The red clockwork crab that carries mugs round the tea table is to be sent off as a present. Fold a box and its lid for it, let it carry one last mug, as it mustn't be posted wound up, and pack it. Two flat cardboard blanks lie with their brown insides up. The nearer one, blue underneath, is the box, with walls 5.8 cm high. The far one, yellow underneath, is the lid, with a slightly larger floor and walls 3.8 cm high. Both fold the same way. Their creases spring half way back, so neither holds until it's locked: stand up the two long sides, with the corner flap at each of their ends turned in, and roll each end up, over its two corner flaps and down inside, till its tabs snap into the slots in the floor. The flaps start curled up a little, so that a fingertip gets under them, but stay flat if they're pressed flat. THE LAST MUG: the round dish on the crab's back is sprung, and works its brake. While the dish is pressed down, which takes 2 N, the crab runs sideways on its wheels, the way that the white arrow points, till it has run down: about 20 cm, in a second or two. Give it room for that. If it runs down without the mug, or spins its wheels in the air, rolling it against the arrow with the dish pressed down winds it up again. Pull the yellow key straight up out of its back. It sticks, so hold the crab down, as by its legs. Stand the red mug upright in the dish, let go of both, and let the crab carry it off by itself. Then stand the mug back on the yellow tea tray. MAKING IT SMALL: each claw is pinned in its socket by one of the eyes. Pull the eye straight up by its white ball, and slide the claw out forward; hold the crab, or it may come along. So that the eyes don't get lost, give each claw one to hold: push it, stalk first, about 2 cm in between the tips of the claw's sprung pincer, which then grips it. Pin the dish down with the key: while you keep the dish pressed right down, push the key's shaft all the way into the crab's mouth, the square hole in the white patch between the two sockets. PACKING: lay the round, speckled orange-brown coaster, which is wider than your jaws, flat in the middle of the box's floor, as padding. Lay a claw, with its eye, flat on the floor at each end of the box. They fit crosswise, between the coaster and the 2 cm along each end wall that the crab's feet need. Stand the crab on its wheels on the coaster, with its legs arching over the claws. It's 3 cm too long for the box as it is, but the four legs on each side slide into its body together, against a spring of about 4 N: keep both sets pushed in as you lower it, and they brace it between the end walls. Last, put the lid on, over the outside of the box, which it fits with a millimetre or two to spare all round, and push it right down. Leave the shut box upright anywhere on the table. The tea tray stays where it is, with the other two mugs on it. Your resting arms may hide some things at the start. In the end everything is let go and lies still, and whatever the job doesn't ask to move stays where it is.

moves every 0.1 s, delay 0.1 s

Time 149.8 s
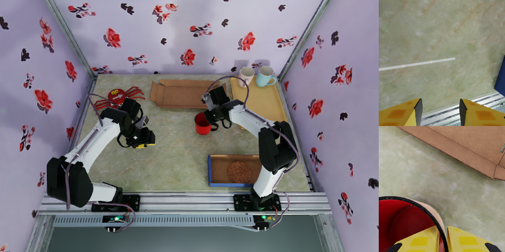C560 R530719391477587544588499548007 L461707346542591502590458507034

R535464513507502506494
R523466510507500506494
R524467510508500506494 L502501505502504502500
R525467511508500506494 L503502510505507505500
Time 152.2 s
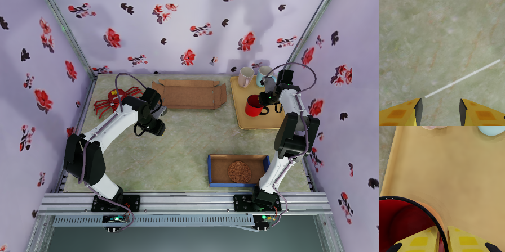C560 R597713413490585552598499521007 L467710364520597513590487459034

R527493515504501504494 L502503522511513511500
R520506511504500504494 L503504526513515513500
R510517506504499503494 L502504528514517514500
R499519505505498503494 L504503532516519515500
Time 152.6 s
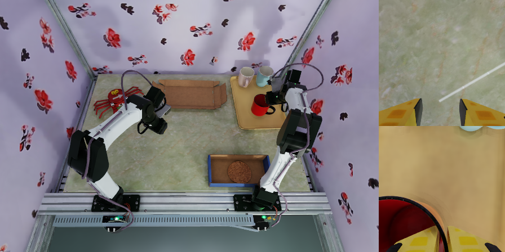C560 R606717415492586551598499517007 L469711369515597518585497448034

R495519506505497503494 L504503534516520516500
R494509507506497503494 L504502535517520516500
R495501508506497503494 L504502535517520516500
R495501505505498503494 L504502535517520517500
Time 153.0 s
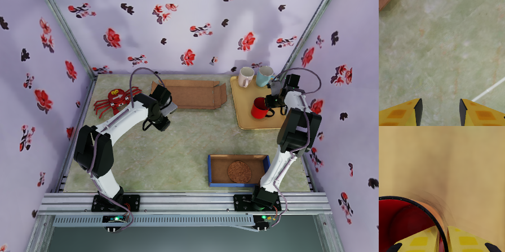C560 R607722415492585551598499518007 L471712377508596527574513434034

R494501504504498503494 L505501536517520517500
R494501503503498503494 L506500536518520517500
R494501502503498503494 L506499536518520516500
R495501502503498503494 L506499536518520516505
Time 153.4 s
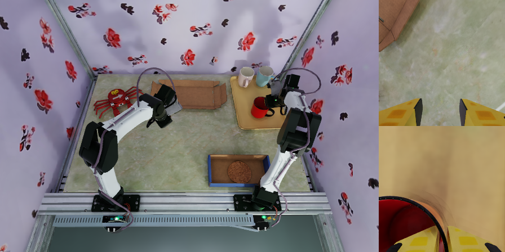C560 R607722416491585553598499518007 L473713385503593538558529424034

R495501502503498503494 L507499537518520516505
R495501502503498503494 L507500537517519517500
R494501502503498503494 L508500536517519517500
R494501502503498503494 L508499536518519516500
